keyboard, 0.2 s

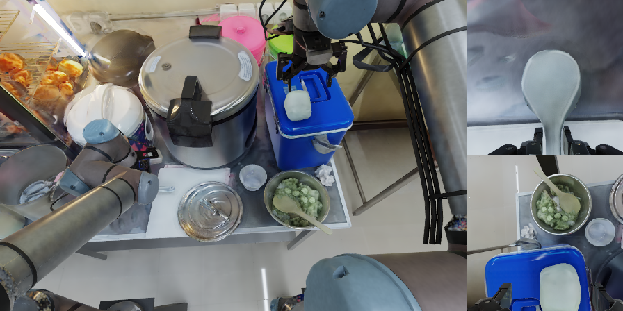R 183 450 451, 19 98 -3, -98 19 2, 87. L -304 811 328, 14 98 -11, 3 10 99, 24. Camera 874, -1 87 49, 100 1 0

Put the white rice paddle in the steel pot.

L> a23 r52 q1 l1 x24
